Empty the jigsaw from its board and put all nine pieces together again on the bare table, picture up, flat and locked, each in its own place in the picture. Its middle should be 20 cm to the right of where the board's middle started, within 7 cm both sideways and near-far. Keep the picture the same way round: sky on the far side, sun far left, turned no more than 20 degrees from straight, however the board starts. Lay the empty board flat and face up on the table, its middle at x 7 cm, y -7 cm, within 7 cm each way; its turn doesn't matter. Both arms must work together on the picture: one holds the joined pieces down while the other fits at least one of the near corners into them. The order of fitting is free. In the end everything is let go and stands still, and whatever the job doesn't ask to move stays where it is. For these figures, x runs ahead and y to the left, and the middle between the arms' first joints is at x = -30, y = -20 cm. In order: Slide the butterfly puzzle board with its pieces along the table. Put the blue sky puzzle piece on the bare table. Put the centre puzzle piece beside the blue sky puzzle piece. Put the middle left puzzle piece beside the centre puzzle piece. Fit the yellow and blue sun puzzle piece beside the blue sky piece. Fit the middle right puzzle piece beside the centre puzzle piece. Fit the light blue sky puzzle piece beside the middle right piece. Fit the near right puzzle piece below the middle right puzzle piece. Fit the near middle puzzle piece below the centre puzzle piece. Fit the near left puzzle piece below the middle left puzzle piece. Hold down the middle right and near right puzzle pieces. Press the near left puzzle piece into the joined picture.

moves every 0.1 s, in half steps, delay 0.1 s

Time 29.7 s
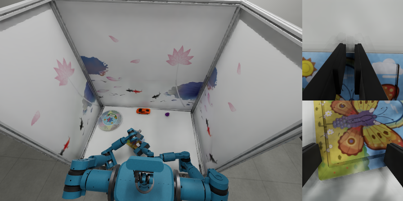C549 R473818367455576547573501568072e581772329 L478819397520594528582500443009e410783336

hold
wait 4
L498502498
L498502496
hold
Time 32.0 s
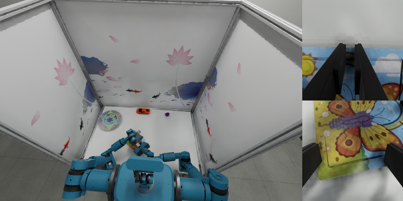C549 R473818367455576547573500569072e581772329 L476819395520594529582500443009e409785333

L498498496
L498498498
L500498498
L500498496
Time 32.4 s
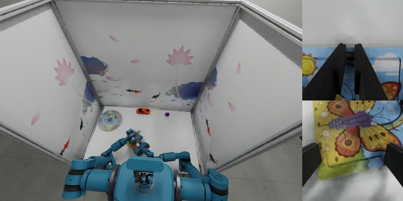C549 R473818367455576547573500569072e581772329 L476819395520594529582500443009e409785333

L500496498
L500498498
hold
hold
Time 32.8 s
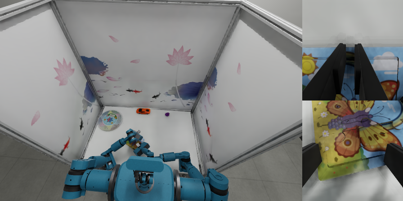C549 R473818367455576547573500569072e581772329 L475818395520594529582500443009e409785333

hold
L496500500
L494500502
L496502502
L496502502
L496500502
L496500502
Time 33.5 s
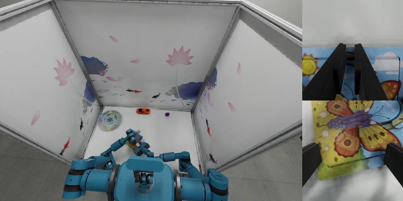C549 R473818367455576547572500569072e581772329 L475819395520594528582500443009e408785334

L496500500
L496500500
L496502502
L494502502
